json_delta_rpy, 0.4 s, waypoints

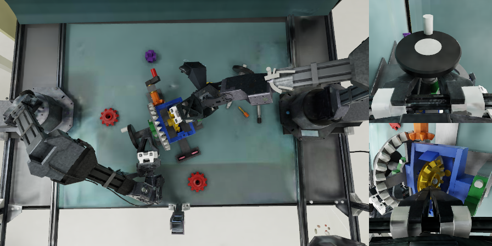R -35 -9 124, -18 58 -80, 32 -73 -60, 0. L -73 97 91, 99 9 7, -7 -1 100, 21. Camera -161 -10 797, 16 -2 -99, -2 -100 2

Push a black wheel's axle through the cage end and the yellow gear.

{"right": {"position": {"x": 0.4, "y": 11.3, "z": -7.1}, "rotation": {"roll": -0.4, "pitch": -0.1, "yaw": 0.1}}, "left": {"position": {"x": -1.6, "y": -2.1, "z": -2.0}, "rotation": {"roll": -0.2, "pitch": 0.1, "yaw": -0.7}, "grip": 0.28}}
